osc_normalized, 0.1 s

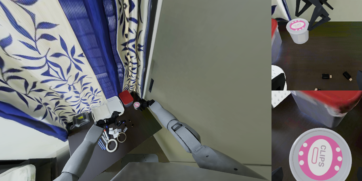R 639 22 80, 29 65 -70, 91 -41 0, 89. L 468 191 169, 48 -75 -45, -84 -54 -1, 89. Base. Camera 159 59 1005, 60 0 -80, 0 -100 0

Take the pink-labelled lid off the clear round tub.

[0.008, 0.011, -0.012, -0.001, 0.001, -0.005, -0.98, 0.000, 0.000, 0.000, 0.000, 0.000, 0.000, -0.99, 0.000, 0.000, 0.000]
